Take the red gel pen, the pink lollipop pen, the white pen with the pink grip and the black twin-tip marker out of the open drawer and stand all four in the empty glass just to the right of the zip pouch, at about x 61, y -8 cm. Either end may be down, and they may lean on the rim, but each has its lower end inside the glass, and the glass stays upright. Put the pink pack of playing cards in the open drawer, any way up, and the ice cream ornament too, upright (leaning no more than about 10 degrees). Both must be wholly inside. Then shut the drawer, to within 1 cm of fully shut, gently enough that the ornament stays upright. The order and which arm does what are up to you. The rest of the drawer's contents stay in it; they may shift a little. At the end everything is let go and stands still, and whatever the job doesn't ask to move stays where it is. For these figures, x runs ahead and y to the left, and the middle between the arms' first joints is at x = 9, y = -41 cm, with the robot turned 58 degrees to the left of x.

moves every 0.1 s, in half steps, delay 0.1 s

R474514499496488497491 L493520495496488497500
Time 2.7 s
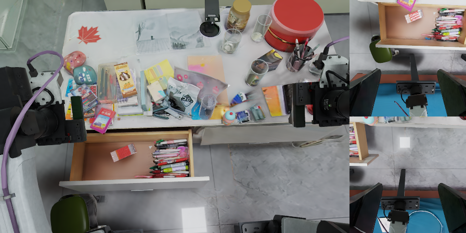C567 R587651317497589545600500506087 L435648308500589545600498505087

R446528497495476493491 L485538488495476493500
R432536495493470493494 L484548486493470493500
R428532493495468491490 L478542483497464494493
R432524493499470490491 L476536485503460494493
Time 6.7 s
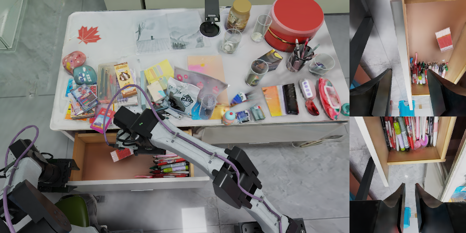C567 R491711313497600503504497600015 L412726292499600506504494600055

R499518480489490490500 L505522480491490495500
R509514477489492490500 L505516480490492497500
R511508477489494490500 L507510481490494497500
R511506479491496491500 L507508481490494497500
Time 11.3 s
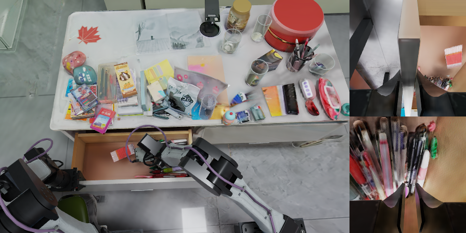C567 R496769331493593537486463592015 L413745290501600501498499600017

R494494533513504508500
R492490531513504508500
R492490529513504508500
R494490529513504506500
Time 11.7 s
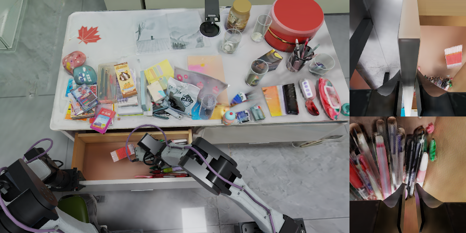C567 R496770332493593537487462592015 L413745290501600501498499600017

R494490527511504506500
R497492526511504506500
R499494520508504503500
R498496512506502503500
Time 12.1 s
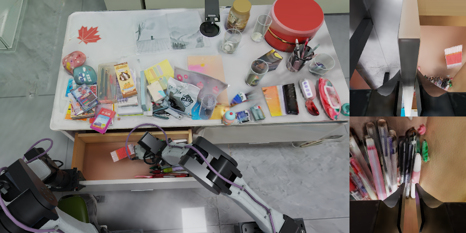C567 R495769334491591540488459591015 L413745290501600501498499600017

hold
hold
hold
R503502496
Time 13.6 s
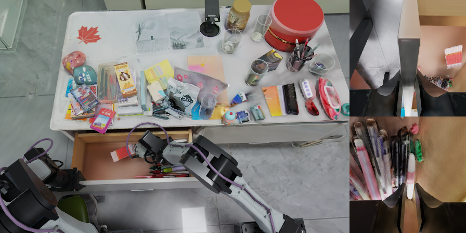C567 R496769336491590542489457590015 L413745290501600501498499600017

R496516516
R487510519
R481506522503500506500
R481500520503500506500
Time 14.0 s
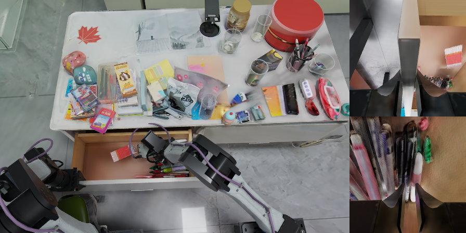C567 R498773337493591541488458590015 L413745290501600501498499600017

R484500516503500506500
R486502516
R490504517
R489506519
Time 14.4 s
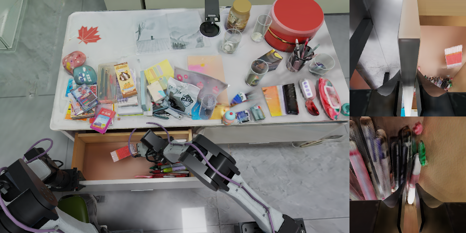C567 R497773338492590542488457590015 L413745290501600502498499600017

R491508519
R492508515499502504493
R492506515499502504493
R494508513
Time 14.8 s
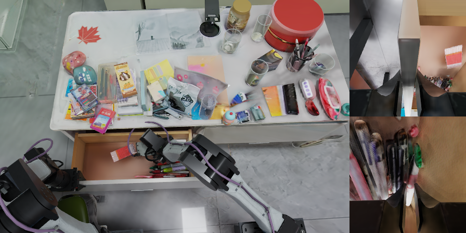C567 R497773339493590543489456589010 L413745290501600502498499600017

R495510507
R495510507
R495508507
R495508507
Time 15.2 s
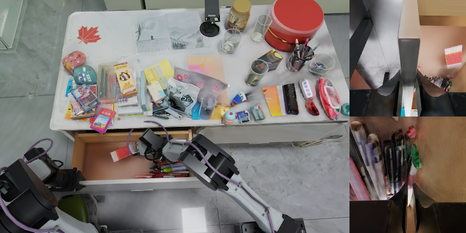C567 R496773339493590543488457589007 L413745290501600502498499600017

R495508507
R495510507
R495508507
R495508507
R495508507
R495508507
R497508508
R497508508
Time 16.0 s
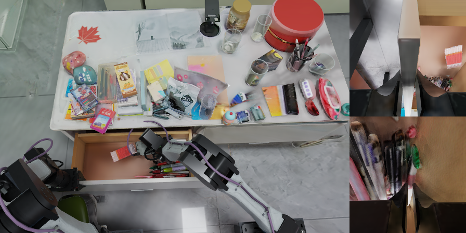C567 R496773339493590543488457589007 L413745290501600502498499600017

R497508508
R497508508
R497508508
R497508508
R497508508
R497508508
R497504504
R500500500
R500500500499500506508
R500500500499500506508
R500500500499500504505
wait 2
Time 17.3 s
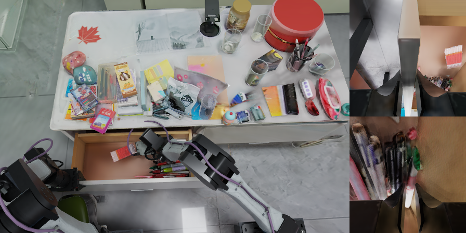C567 R496774339492590542489457590014 L413745290501600502498499600017

hold
R503490496
R503482492
R504476488
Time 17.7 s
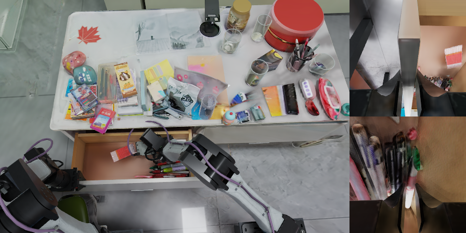C567 R496774339491590542489457590014 L413745290501600502498498600017

R504468484
R507460481
R505454478
R500458482
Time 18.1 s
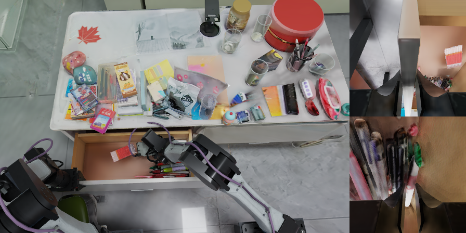C567 R497773338491590543489456589014 L413745290501600502498498600017

R493458489
R491458491
R489458492
R489458492
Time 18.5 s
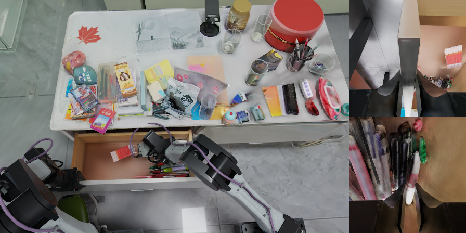C567 R498773337491590543489457589014 L413745290501600502498498600017

R488462496
R492472499
R495486495
R499500492
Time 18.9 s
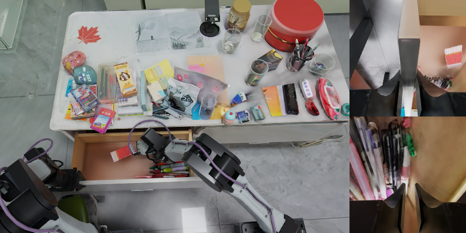C567 R497768338491590543490456589014 L413745290501600502498498600017

R501506492
R499506496
R498504498
R500504500
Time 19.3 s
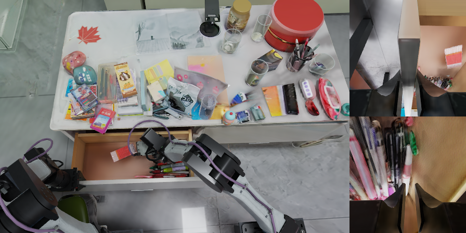C567 R498767337492590542490457590014 L413745290501600502498498600017

R500504500
R500504500
R500504500
R500504500
R500504500
hold
R500504500
R500504500
R523492493504502499511
R548480488507504495511
R565464484511504493507
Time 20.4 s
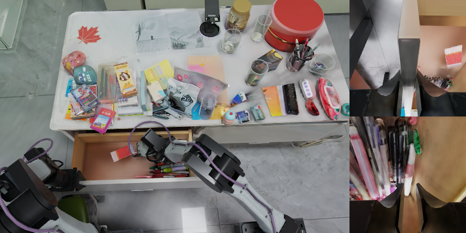C567 R500769335493591541489459590022 L413745290501600502498498600017

R548440504520506499500
R521432527523504507500
R507446537523504507500
R509466538519504507500
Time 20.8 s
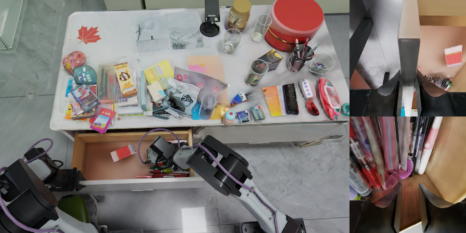C567 R510766329499591542488458590025 L413745290501600502498498600017

R507488535516502504500
R505496537512502502500
R501500540512502504500
R501502536510502501500
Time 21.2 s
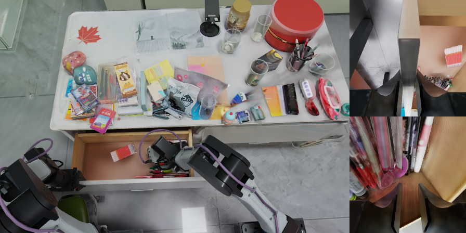C567 R511765331497589545489455588025 L413745290501600502498498600017

R501508534510502501500
R501514534508502501500
R501520534508502501500
R503524535506502499500
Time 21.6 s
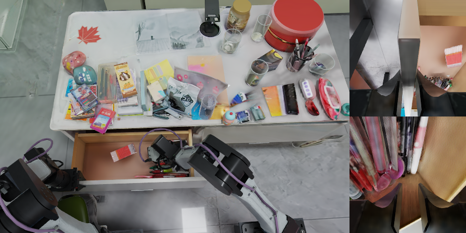C567 R510765332496588547489453588025 L413745290501600502498498600017

R504522533506502499500
R504516529506502499490
R505510527506502501490
R505508525506502501493
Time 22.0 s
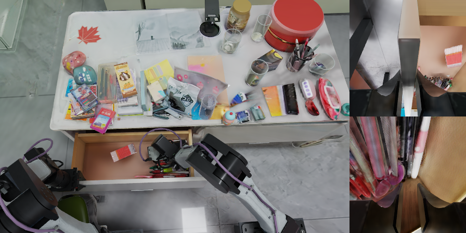C567 R510768333497588547489453588022 L413745290501600502498498600017

R505508525506502501500
R505508525
R505508523
R506506519
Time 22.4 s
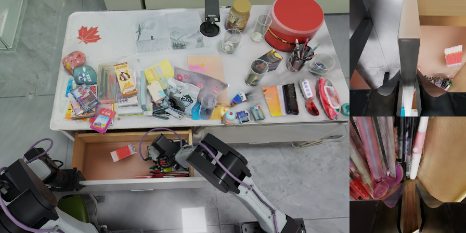C567 R510768334496588547490452587015 L413745290501600502498498600017

R502502512
R499500508
R497500504
hold
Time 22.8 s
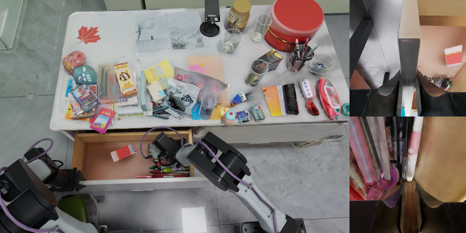C567 R511769336497587549490451587015 L413745290501600502498498600017

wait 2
R502504500
R503508504
R503510506
R505512509
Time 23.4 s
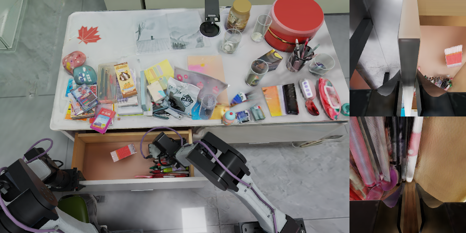C567 R511769337497587549490451586015 L413745290501600502498498600017

R503510510
R503510510
R499510510
R499510508
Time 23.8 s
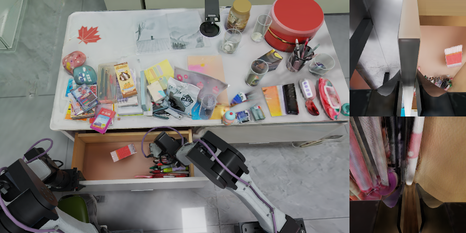C567 R512771338498587549490451586015 L413745290501600502498498600017

R497510506
R497510506
R497510506
R497510508
